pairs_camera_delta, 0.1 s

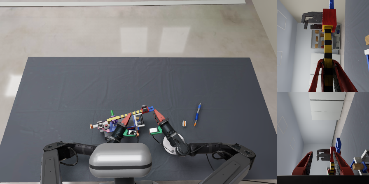R 94 112 1005, -55 -74 38, 0 45 89, 45. L -52 129 1033, 48 -78 39, 1 46 89, 12. Camera 1208, 2 -45 -89

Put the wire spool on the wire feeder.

R: position x=+0 y=+0 z=+0 grip=+7 | L: position x=+0 y=+0 z=+0 grip=-12
